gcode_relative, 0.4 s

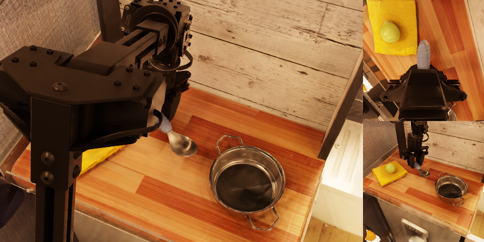R 336 73 48, -20 6 -98, 89 -40 -21, 21. Camera -6 -124 605, 51 24 -82, 42 -91 0

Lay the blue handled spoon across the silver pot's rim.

G91 G1 X-15.1 Y-70.9 Z10.6 A0.6 B-0.3 C0.3 S7.3
